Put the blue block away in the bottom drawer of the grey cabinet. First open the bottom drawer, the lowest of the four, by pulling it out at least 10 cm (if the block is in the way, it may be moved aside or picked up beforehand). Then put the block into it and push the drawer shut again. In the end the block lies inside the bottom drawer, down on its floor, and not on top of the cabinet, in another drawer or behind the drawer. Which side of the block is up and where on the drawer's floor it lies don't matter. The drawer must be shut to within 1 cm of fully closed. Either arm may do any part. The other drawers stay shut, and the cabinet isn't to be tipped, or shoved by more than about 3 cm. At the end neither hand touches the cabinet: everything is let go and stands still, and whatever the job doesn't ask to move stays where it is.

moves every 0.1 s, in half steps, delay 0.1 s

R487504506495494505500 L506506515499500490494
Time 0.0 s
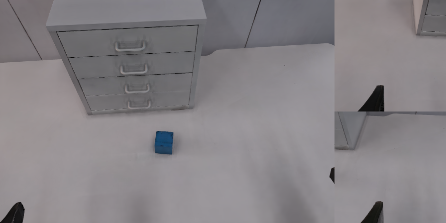C556 R585602293485552584598498518100 L433600273489552585599498515099

R474508513493486509500 L512512530500500482494
R448516525482476514500 L525522556499500464490
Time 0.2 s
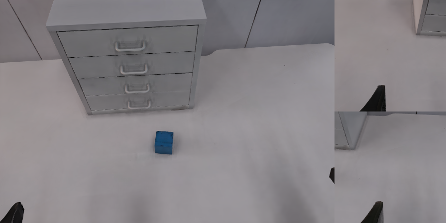C556 R584602293484553583598499520100 L433600273489553584599497515095

R430520537474468517500 L536526576498500451493
R405528548462468515500 L544532593496496441490
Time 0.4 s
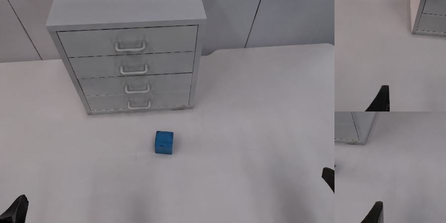C556 R582603294479556580597502524100 L434602276492554584599492515091

R388534551452472510500 L549536601492492436493
R403536549454484498500 L550540606491486434490
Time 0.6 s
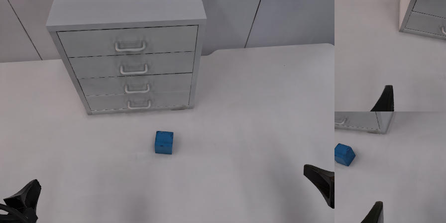C556 R573607298466566567593512535100 L438606285502557582595474516083

R412518539470492496500 L535524571494488455493
R405518544473500488500 L537526572492484457500
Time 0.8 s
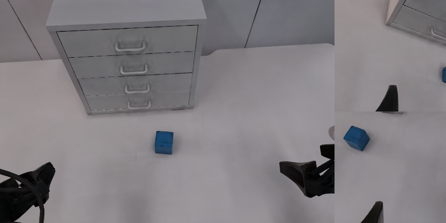C556 R564611301462575554590517540100 L442610293510559580589458520076

R392528554474510480500 L537536582488478456493
R373538558471514476500 L545548599485472449493
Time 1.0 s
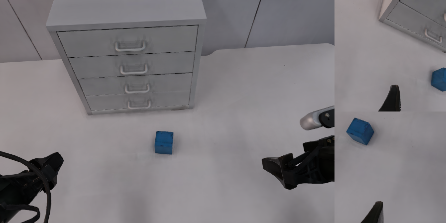C556 R557613304466581547591516538100 L445612298514561578583449524073

R364546554479520475500 L548552607487466446490
R362550554485524474500 L550554610489462448493
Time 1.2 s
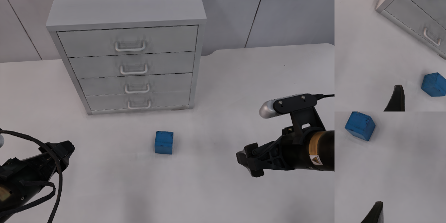C556 R546617308475588540594512533100 L448617305516564575573441534067

R364556550495528477500 L549552616495456449489
R369560547503532480500 L549548618498452451493
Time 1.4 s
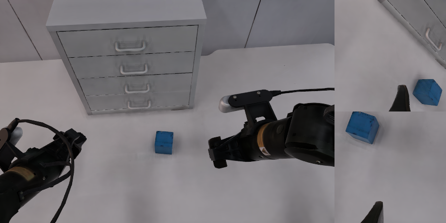C556 R534622312484592537596506526100 L453624313518566573561434544060

R373566545510532485500 L544552619502448454490
R377572546513532490500 L542552619506446454493
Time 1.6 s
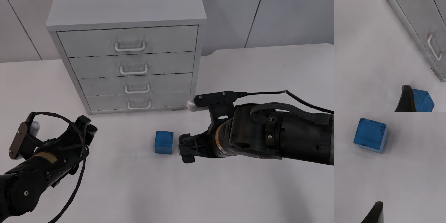C556 R522628315492592538598502518100 L457630322516566573546429553053

R391578546515530494500 L535554612510446457490
R403580545516530498500 L530552605513450461493
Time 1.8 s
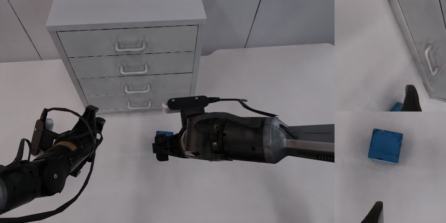C556 R514633318496592540599499512100 L459634329513565575534426558049

R434574544514526500500 L520540588514458470490
R456566542512522502500 L512530574514464474493
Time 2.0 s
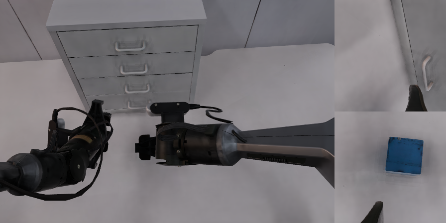C556 R504642322501590544600498502100 L462640339508562578514421560041

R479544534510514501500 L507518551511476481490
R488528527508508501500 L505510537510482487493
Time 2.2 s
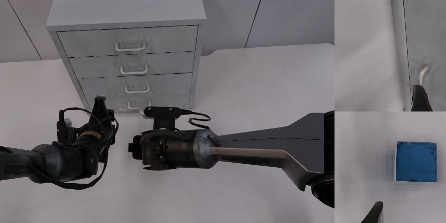C556 R501648324504589546600498495100 L463643344504559581503419559034

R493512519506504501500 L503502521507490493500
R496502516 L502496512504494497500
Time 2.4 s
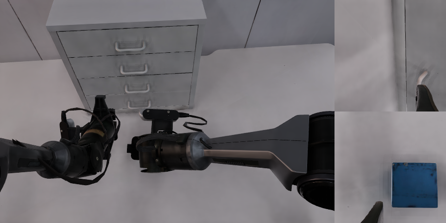C556 R500650325505588547600498494100 L463645346503558582499418558029

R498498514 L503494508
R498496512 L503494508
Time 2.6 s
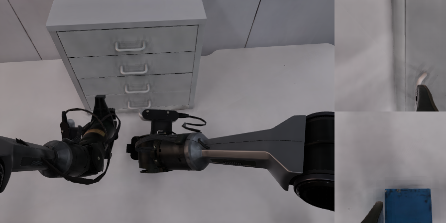C556 R500651325505588547600498493100 L463645347502557582498418557029

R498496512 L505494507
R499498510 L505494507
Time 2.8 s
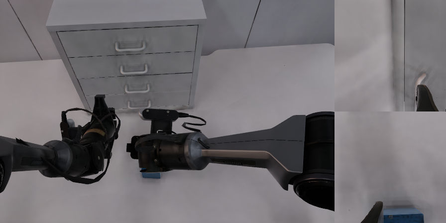C556 R500651326505588547600498493100 L463645347502557582497418557029

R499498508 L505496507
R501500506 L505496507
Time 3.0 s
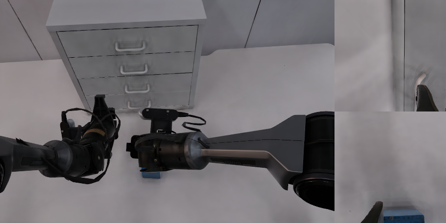C556 R500650326505588547600498493100 L463645347502557582497418557029

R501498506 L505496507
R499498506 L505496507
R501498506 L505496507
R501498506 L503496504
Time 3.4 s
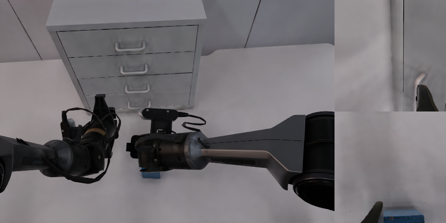C556 R500650326505588548600498493100 L463644347502557582497418557029

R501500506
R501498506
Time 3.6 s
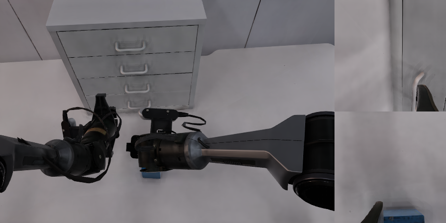C556 R500650326505588548600498493100 L463644347502557582497418557029

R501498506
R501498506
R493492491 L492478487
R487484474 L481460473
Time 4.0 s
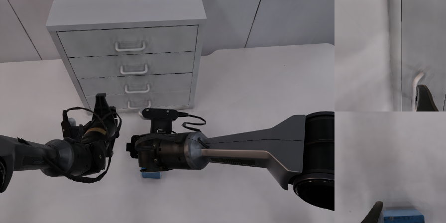C556 R500650326505588548600498493100 L463644347502556583497418556029

R475482446502498498500 L471446458
R467484419 L465450445
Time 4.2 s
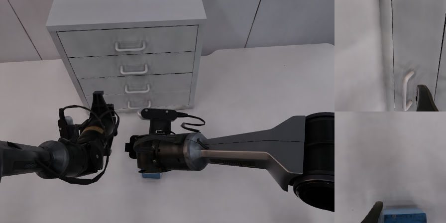C556 R499650324504588548600499493100 L462639346502554584497416554029

R465510419500496498500 L467468447
R467540429 L468480453496500499500
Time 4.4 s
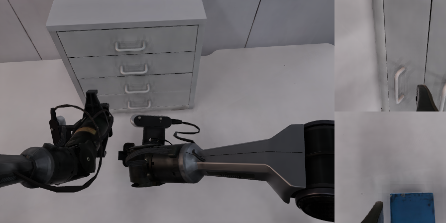C556 R495648318503587549600499495100 L461634343502554584497416554029

R483570474 L478496469
R495584509 L487504480
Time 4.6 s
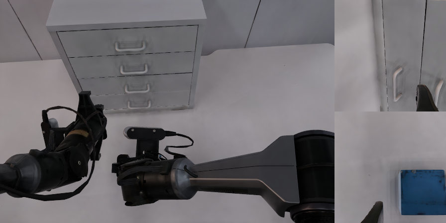C556 R493652313503587549600498496100 L458632340502554584496416554029

R496574528502500500484 L494506487
R501562536502498500484 L495506489
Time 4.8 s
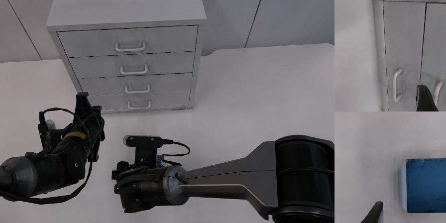C556 R492659313504588548600498496096 L458632339502554584496416554029

R504544529502498498492 L495508489
R506532519 L495508489
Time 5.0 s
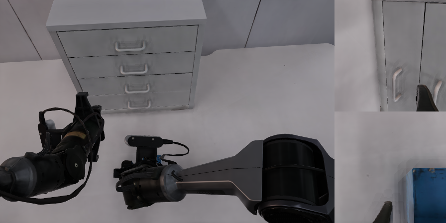C556 R491663316503587549600499496085 L458632339502554584496416554029

R507518511500500498460 L495508489
R505510507500500498460 L495508489
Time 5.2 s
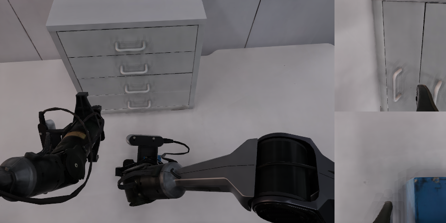C556 R492666318503587549600498496077 L458632339502554584496416554029

R504506503500500498460 L495508489
R504506503500500498460 L495508489
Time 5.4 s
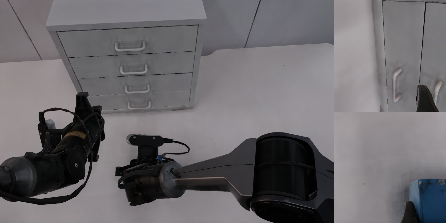C556 R492666318503587549600499496050 L458632339502554584496416554029

R506490503500500498460 L495506491
R506474503500500498460 L497504494
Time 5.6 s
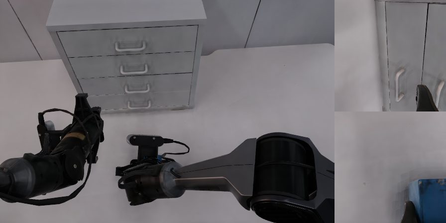C556 R492666318503587549600499496050 L457632338502555584497416555029

R511440506 L499502496
R519406509 L498502498
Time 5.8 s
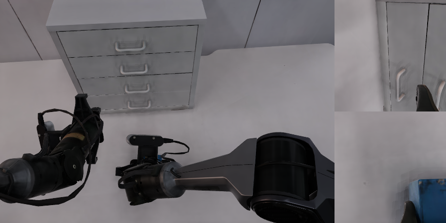C556 R492666318503587549600498496050 L457632338502555584497417555029

R535374525500496498490
R549360541500492498490
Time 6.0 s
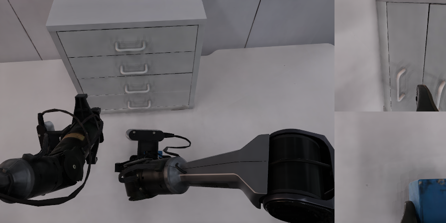C556 R493658319502587549600499497050 L457632338502555584497417555029

R561372569500488498490 L512510504
R573390589501486496490 L523518511
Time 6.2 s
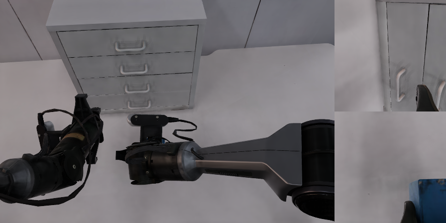C556 R495646323500587549600500500050 L457632338502555583497417555029

R569428604499488494490 L541532526
R559454613499488494490 L555534540
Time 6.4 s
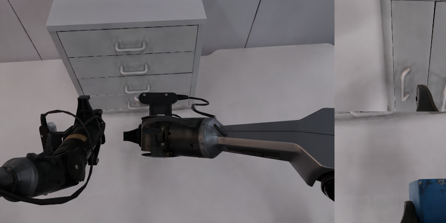C556 R500637331498587549600500503050 L459635338502557582498418557029

R537476602498492498490 L562536549
R520484588500494500490 L562538553
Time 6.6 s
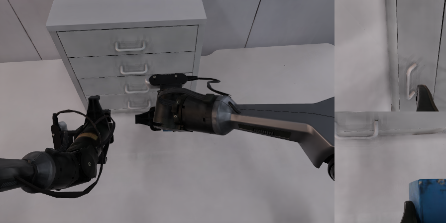C556 R506635340500587549600497505050 L463639341503557582498418557029

R506494559 L559540554
R499500536500494502490 L557542556
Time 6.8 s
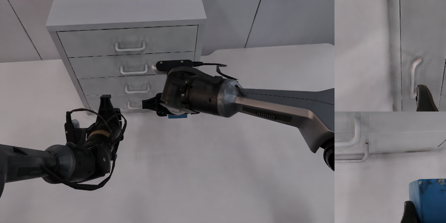C556 R508633347500587549600497505050 L467641344503557582498418557029

R494500515 L553544560
R493498507 L548544561
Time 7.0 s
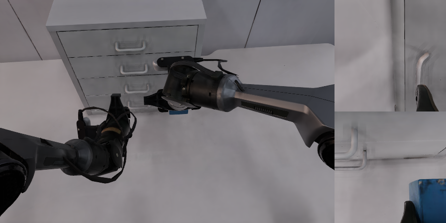C556 R509634350500587549600497506050 L473647349503557582498418557029

R492496503 L540542564
R492496501 L534542563
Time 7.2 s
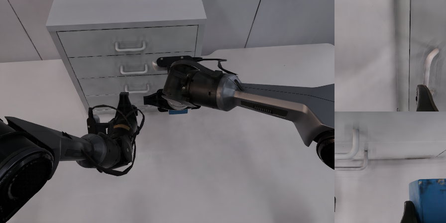C556 R509634351499588548600497507050 L476651354502557582498418557029

R494496501 L524536558
R494496501 L515530551
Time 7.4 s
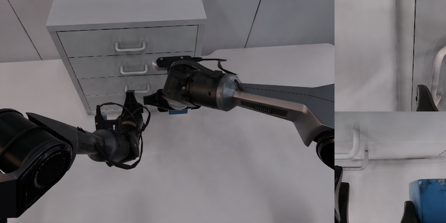C556 R508634351499588548600497507050 L479655359503556583497417556029

R494496501 L509520538
R494496501 L502516527
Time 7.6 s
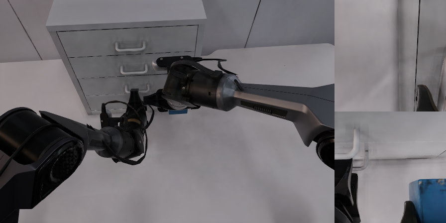C556 R508634351499587548600497507050 L481657362503556583497417556029

R494496501 L500510516500500500477
R494496501 L498506512500500500477
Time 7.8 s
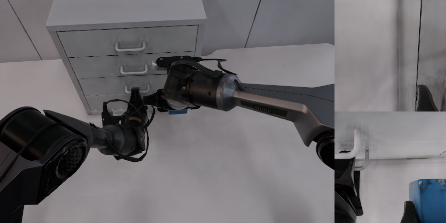C556 R508634351499588548600497507050 L481658364502556583497417556029

R496496501 L501502506500500500490
L501500504
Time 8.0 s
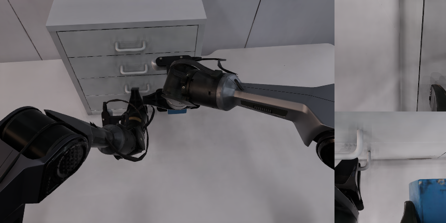C556 R508634351498588548600498508050 L481658364502556583497417556006

L504498488
L504498470
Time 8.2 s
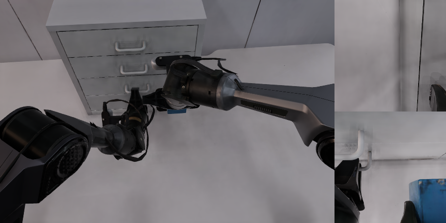C556 R508634351498587548600498508050 L481658364502556583497417556006

L505498436
L506498408
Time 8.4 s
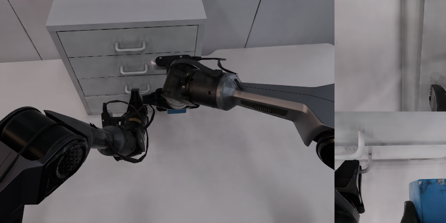C556 R508634351498587548600498508050 L481658362502556583497417556006

L508498380
L510496364
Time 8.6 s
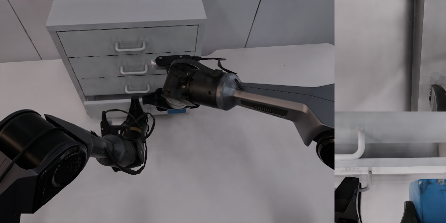C556 R508634351498587548600498508050 L482658354503556583498417556006

L509496358
L509496362
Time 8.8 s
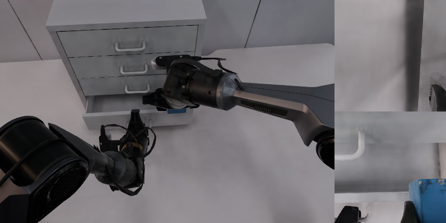C556 R508634351498587548600498508050 L483658343503556583498417556006

L508494384
L505494404
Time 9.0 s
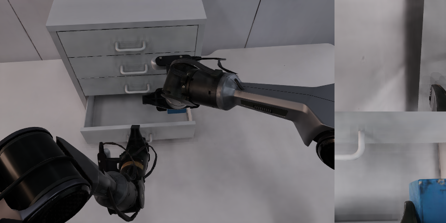C556 R508634351498587548600498508050 L483658332503556583498417556006

L503492434
L500492456
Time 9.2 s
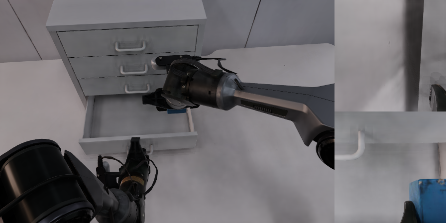C556 R508634351498587548600498508050 L484658324503556583498417556006

L499492476
L498492488
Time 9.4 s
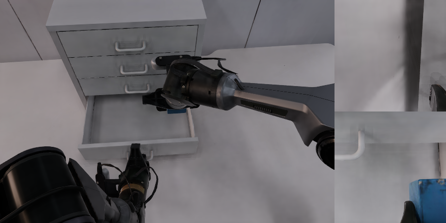C556 R508634351498587548600498508050 L484658321503556583498417556006

L498486488504498501529
L498482484504498501529
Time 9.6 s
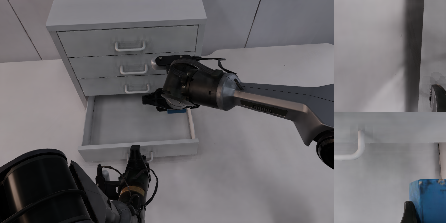C556 R508634351498587548600498508050 L484658320503556583498417556011

L498484486504498501517
L495492491
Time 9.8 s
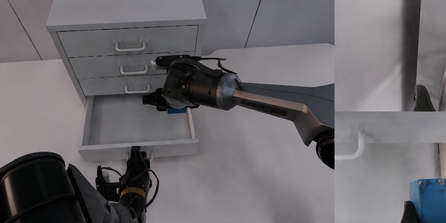C556 R508634351498587548600498508050 L485657320503556583497417556033

L494494497
L494494499
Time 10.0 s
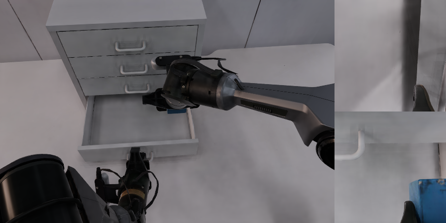C556 R508634351498587548600498508050 L485657318502556583497417556034

L494494499
L494494499
L494494499
L496494499
L496494499
L496496499
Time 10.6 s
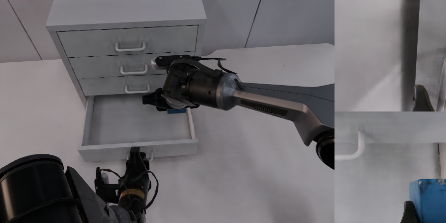C556 R508634351498587548600498508050 L485656319502556583497417556034

L496498497
L498498498
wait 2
L496498497
L496498497
hold
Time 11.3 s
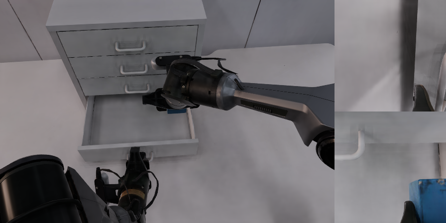C556 R508634351498587548600498508050 L485656319502555583497417555034

hold
hold
hold
